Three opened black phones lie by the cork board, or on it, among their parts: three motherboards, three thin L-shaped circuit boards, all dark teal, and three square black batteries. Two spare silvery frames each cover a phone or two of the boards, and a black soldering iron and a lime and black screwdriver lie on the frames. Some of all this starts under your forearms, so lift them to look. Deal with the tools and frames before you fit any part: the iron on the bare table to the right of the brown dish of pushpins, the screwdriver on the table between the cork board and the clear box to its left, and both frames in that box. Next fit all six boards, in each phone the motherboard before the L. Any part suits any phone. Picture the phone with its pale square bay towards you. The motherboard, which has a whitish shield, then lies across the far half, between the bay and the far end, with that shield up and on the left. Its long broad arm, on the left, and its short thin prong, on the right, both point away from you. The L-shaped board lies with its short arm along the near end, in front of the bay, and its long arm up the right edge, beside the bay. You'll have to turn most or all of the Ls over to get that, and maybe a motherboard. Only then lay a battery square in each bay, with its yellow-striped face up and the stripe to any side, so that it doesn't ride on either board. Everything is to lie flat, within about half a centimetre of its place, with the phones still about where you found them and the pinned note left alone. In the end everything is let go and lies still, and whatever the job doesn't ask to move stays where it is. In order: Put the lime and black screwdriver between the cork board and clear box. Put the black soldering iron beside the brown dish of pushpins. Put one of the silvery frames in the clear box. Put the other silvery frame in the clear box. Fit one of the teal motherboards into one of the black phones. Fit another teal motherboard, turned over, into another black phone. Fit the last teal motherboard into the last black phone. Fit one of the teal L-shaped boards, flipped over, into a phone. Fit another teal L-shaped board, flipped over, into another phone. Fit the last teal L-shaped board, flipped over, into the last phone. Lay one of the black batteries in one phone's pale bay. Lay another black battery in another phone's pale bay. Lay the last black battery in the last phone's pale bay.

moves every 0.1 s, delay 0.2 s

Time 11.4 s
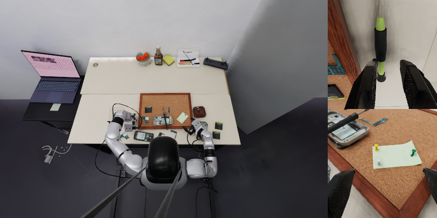C564 R535743341436537567572498569082e561720264 L438746347498597524400497500026e431682300

L504496501
L503496502
L504496502
L503496502
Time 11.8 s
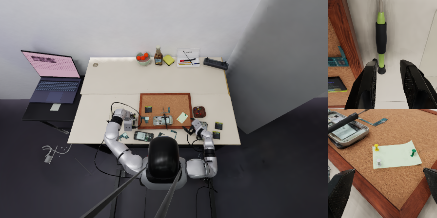C564 R535743341436537567572498569082e561720264 L438744347498597524400498501026e431680299

L503497502
L501498501
hold
hold
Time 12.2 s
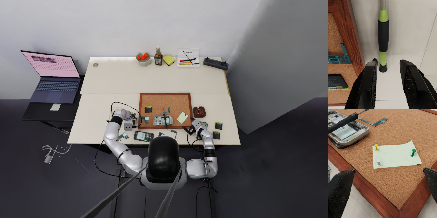C564 R535743341436537567572498569082e561720264 L439743347499597524400499500026e431680299

hold
R499498500501498498460 L503499498499497499500
R498495500501497497460 L507498494498495498500
R494493500504492493461 L516495487497490495500
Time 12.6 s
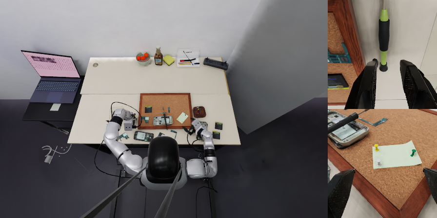C564 R535743341436538567572498570060e562719264 L439743347499597524400499499026e430680298

R490493500505488490480 L522494481495486493500
R488495500507484487492 L529493475494482491500
R487496500507483485500 L533492473493481490500
R487498500507482485500 L534493472492480490500
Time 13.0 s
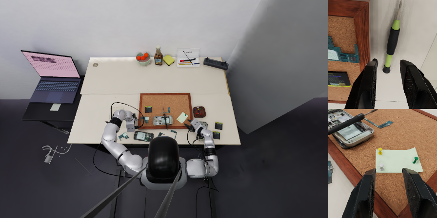C564 R532740341432540561562488577031e563718267 L444740342500598520401503485026e428679296

R487499500507482485500 L535494472492480490500
R488499500508482485500 L533497472492479490500
R489499499508483485500 L532500471492479491500
R489499499507483484500 L532503471492480491500
